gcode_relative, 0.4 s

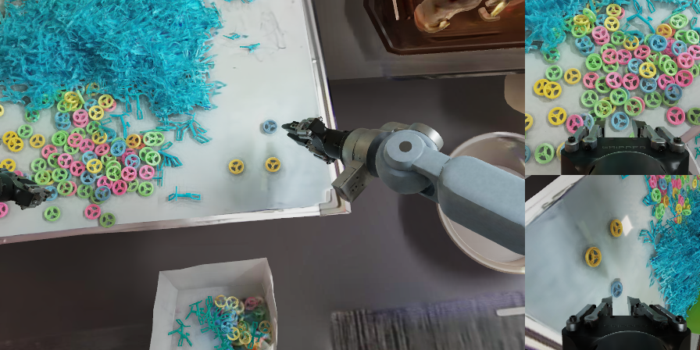R 612 -64 45, 53 53 -66, 46 47 75, 21. L 549 403 42, 28 -20 -94, -57 -82 0, 37. Camera 134 39 1158, 33 -4 -94, -11 -99 0

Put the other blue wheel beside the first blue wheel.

T1 G91 G1 X0.0 Y0.0 Z0.0 A0.0 B0.0 C0.0 S21.9
T2 G91 G1 X-0.2 Y-0.9 Z-12.1 A0.0 B0.0 C0.0 S36.6
